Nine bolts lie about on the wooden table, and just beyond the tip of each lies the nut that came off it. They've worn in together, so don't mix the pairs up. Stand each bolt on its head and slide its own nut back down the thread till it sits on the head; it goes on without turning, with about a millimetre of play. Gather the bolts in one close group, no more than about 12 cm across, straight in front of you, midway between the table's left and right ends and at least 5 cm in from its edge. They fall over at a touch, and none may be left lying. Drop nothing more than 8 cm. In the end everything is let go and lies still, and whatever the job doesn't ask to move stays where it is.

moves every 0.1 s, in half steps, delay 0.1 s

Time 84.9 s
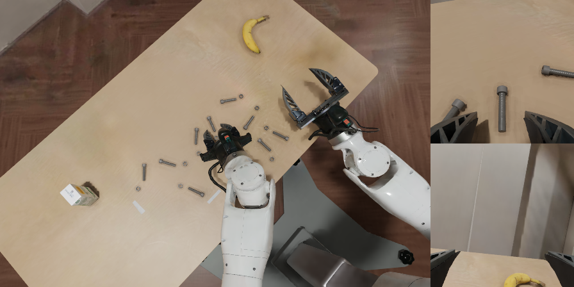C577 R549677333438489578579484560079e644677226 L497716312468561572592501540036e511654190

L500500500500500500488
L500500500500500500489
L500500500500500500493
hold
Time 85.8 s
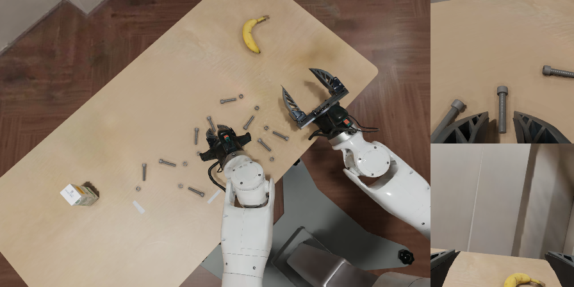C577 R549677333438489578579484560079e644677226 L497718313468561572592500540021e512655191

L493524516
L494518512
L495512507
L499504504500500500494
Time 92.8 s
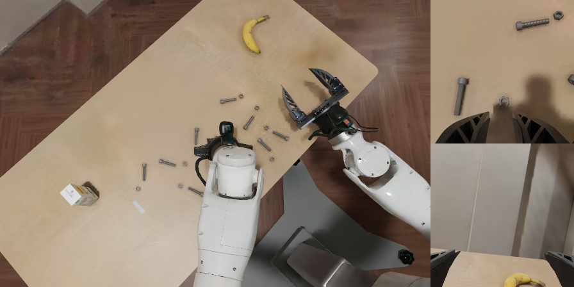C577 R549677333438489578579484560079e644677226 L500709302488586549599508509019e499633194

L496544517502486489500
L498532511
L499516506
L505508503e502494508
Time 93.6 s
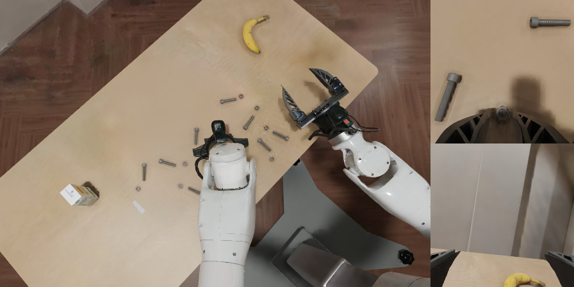C577 R549677333438489578579484560079e644677226 L499717305490586549598501519019e503637199

L502498502
L502498502
L502498502
hold
L501508504
L500516508500504500500
L500522508
L495524505
L497518505500502500500
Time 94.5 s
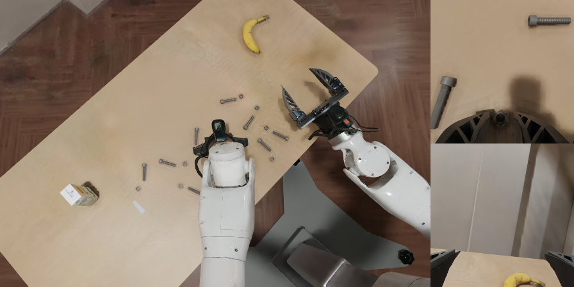C577 R549677333438489578579484560079e644677226 L499720306491586550598501517019e504637200

L500514502
L500508500498502500494
L502506500498500500494
L500502500500500500490
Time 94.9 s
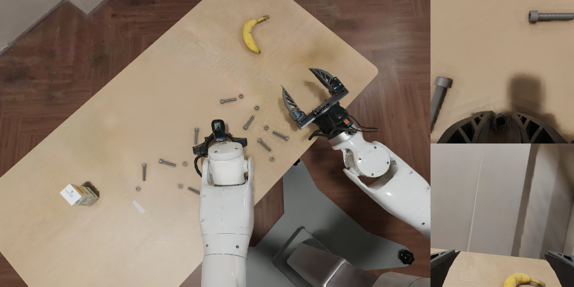C577 R549677333438489578579484560079e644677226 L498722307491587549599501516015e505637201

L500500500500500500492
L500502500500500500493
L500502500500500500495
L500502500500500500495
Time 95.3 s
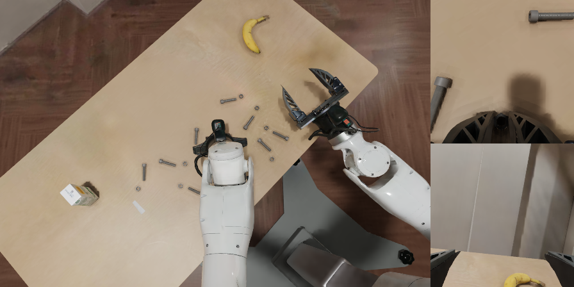C577 R549677333438489578579484560079e644677226 L499722307491586549599501516012e505637201

L500486498500500500504
L500468498
L505436487509490504500
L513414475516480509500
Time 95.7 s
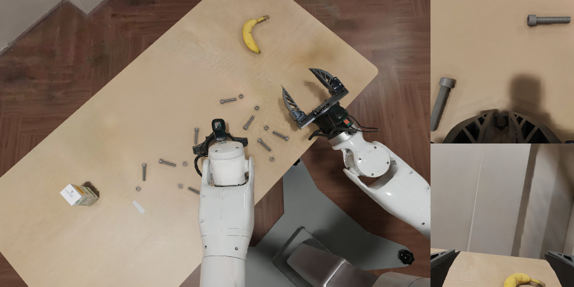C577 R549677333438489578579484560079e644677226 L498715306487585551598503520012e503638197

L534432451527474510500
L543454437536470513500
L551490425535472511500
L548500430535474509500
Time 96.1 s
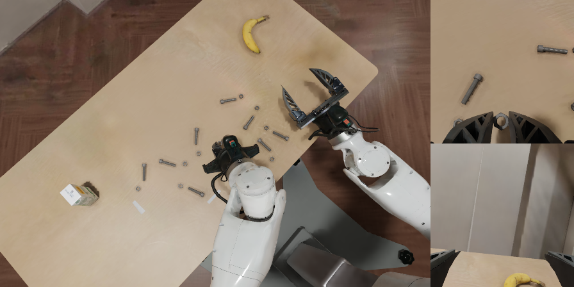C577 R549677333438489578579484560079e644677226 L503704295466569564591505542012e500643182

L540514440528480506500
L534520449521486503500
L520520469511492502500
L512522481504498501500
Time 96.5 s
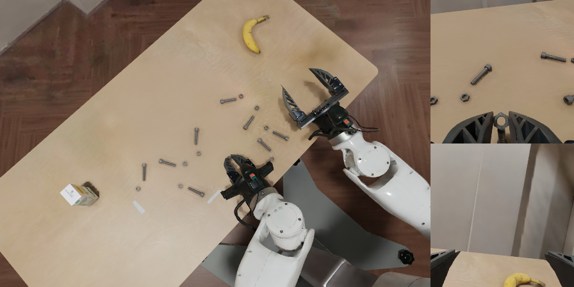C577 R549677333438489578579484560079e644677226 L508705286457557570585501552012e502649174

L503510493
L501508496
hold
hold
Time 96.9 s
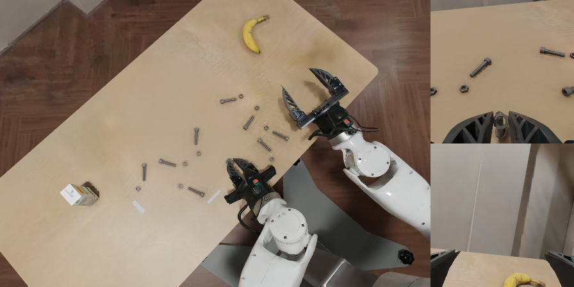C577 R549677333438489578579484560079e644677226 L509707285456555571585501553012e503651172

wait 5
L496504501
L495506503
L495506505
L497504507
L498504509
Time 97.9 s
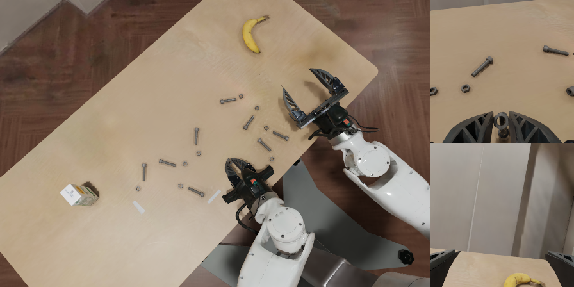C577 R549677333438489578579484560079e644677226 L508708285456556570585501553012e503651173

L497502507
L497500507
L497500507
L499500506
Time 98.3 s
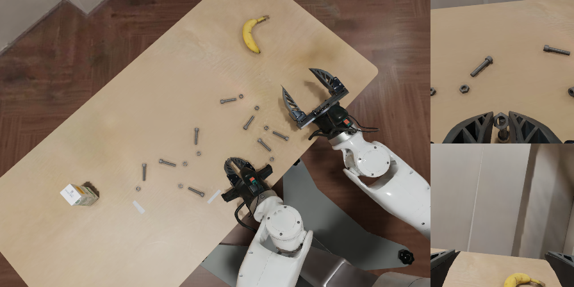C577 R549677333438489578579484560079e644677226 L507709286456556570585501553012e503651173

L499498506
L499498506
L497500507
L499500504
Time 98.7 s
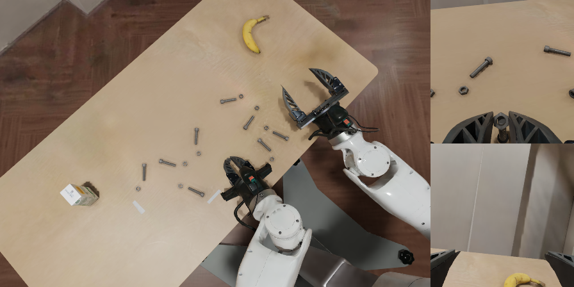C577 R549677333438489578579484560079e644677226 L507710287456555570585501553012e503651174

hold
L500498502
L500498502
L500498502
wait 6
L500502502
L500504502491498496500
L502504500483498489500
